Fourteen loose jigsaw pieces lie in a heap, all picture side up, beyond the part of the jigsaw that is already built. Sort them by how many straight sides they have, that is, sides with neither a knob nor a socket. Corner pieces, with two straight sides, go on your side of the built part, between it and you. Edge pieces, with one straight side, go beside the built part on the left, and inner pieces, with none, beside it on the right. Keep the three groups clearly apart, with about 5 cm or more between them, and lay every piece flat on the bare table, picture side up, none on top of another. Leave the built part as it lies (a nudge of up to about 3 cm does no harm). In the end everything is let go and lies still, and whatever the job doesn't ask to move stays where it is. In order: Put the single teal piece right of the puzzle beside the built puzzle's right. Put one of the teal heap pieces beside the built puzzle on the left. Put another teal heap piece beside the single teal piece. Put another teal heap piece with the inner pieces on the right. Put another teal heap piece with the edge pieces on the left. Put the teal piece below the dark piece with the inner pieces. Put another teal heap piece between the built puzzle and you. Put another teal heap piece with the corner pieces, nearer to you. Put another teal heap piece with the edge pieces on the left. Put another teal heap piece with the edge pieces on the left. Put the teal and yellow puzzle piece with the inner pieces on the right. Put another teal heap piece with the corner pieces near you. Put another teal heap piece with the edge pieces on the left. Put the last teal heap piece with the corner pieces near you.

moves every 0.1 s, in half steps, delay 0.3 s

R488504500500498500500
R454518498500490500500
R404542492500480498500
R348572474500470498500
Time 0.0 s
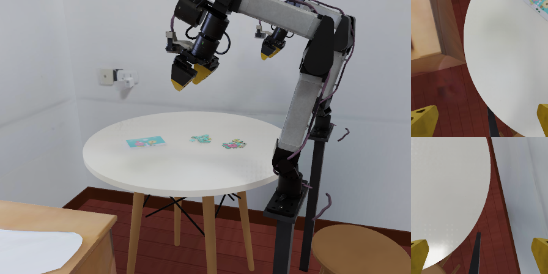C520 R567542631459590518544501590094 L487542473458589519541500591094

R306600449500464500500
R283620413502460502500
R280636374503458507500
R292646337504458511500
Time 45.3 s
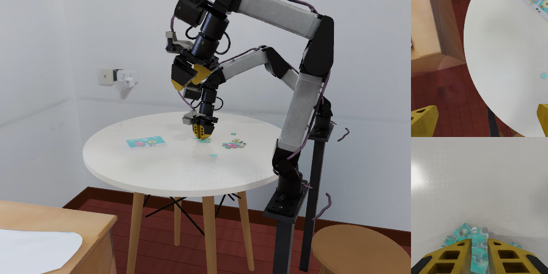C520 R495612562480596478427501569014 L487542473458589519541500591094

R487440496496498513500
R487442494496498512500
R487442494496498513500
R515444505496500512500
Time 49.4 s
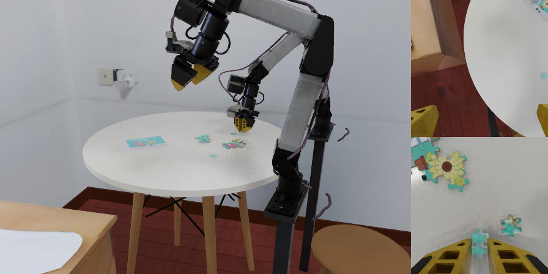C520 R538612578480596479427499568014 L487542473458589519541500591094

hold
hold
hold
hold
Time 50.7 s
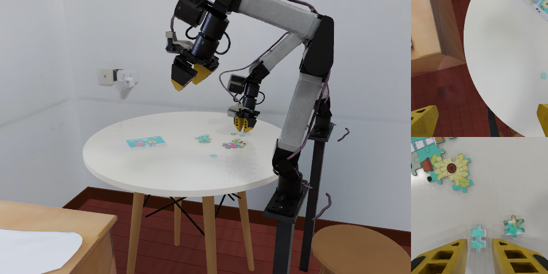C520 R537608577475594477426497568022 L487542473458589519541500591094

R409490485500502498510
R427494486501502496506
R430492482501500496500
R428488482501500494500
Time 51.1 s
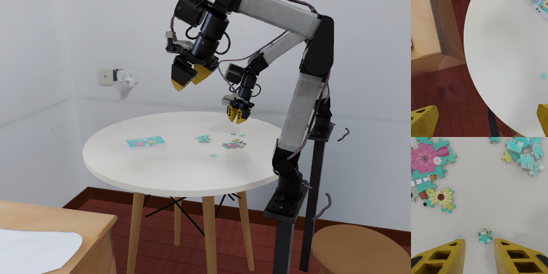C520 R525601576468592477427492568031 L487542473458589519541500591094

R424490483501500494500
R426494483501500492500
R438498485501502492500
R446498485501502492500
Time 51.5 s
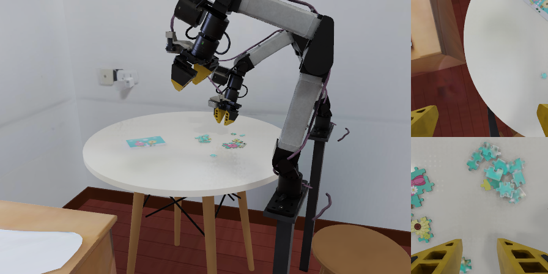C520 R512601574469592476427493568031 L487542473458589519541500591094

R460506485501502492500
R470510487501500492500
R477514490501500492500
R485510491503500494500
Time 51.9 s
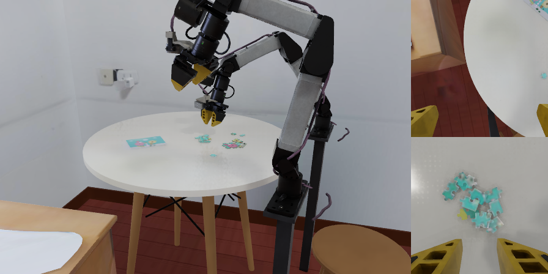C520 R502602573471593476427495568031 L487542473458589519541500591094

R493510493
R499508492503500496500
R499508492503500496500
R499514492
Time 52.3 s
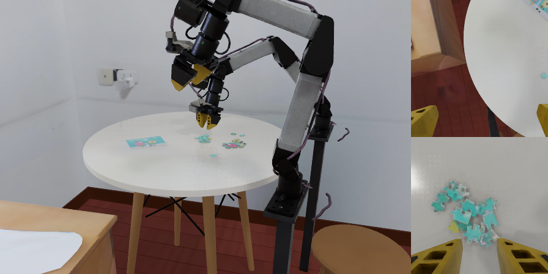C520 R499605572475594476426497568031 L487542473458589519541500591094

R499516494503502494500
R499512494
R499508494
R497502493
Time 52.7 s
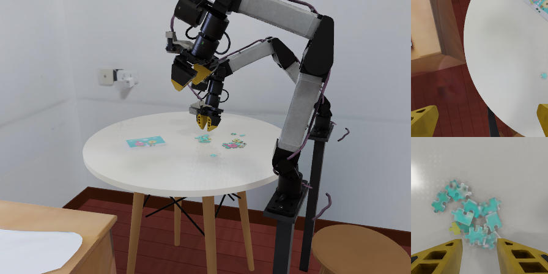C520 R500607572476594476426498567031 L487542473458589519541500591094

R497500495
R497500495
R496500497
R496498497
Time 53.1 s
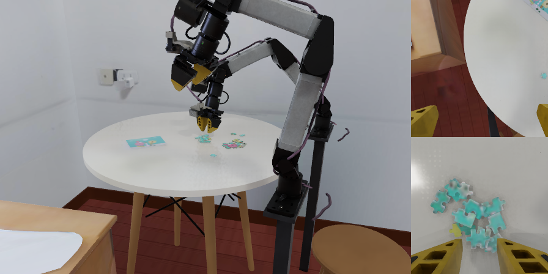C520 R500608571477595476426499568031 L487542473458589519541500591094

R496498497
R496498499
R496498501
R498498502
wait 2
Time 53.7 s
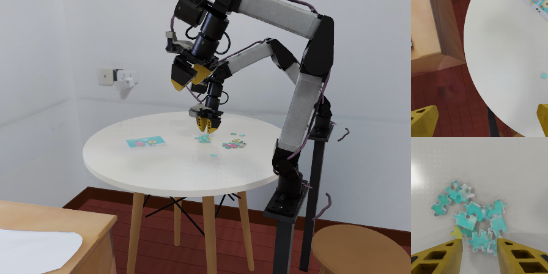C520 R500608571477595478427498568031 L487542473458589519541500591094

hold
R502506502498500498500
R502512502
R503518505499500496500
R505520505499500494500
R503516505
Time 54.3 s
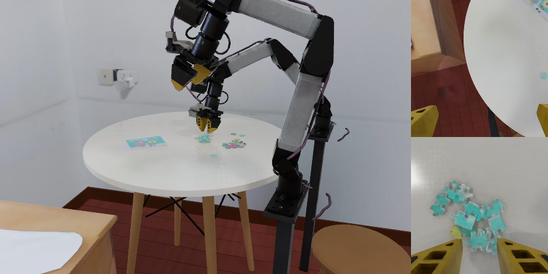C520 R500609571478595478427499568031 L487542473458589519541500591094

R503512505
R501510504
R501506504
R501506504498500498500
